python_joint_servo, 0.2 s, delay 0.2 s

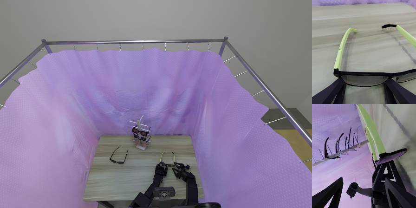R joints 1 -2 -13 -77 -94 -10 57, 408 -133 78, 69 71 -15, -38 19 -91, 64. L joints 9 4 -38 62 12 15 -7, 445 -43 16, 83 -32 -46, -33 -94 6, 55. Camera -48 44 1371, 68 -2 -73, -3 -100 0
right.servo_j([0.015, -0.030, -0.230, -1.343, -1.641, -0.176, 0.990])
right.gripper.move(0.064)
left.servo_j([0.158, 0.069, -0.656, 1.075, 0.202, 0.263, -0.115])
left.gripper.move(0.055)

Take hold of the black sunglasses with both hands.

right.servo_j([0.015, -0.023, -0.226, -1.344, -1.633, -0.193, 0.988])
right.gripper.move(0.065)
left.servo_j([0.159, 0.066, -0.661, 1.077, 0.207, 0.266, -0.115])
left.gripper.move(0.014)
